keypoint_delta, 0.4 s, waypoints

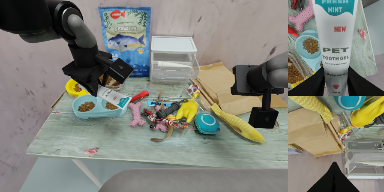R 264 279 303, 3 82 57, -100 0 6, 0. L -129 270 288, 0 100 1, -44 0 -90, 30. Base. Camera 478, 0 72 70, 100 0 0

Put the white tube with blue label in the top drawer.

R500500500500500500500500500 L565473554510501507490499501 B500500501
